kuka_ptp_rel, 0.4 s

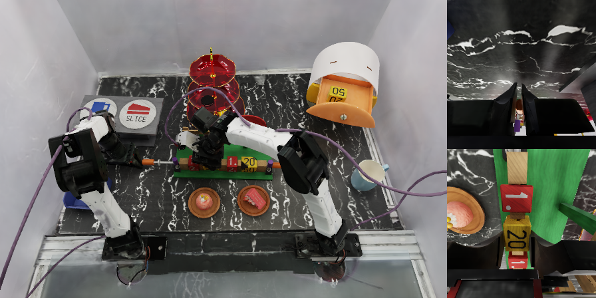R joints 51 122 100 -48 -14 -35, 279 63 58, 2 39 -92, 100 -5 0, 42. L joints 16 107 67 -55 6 -71, 294 334 18, -5 -12 -99, 100 -6 -4, 5. Camera -189 3 940, 51 1 -86, -1 -100 -2

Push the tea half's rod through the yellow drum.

R: PTP_REL {A1 -0.01, A2 -0.12, A3 -0.22, A4 0.17, A5 -0.18, A6 0.05}
R: GRIP(30.6)
L: GRIP(4.2)
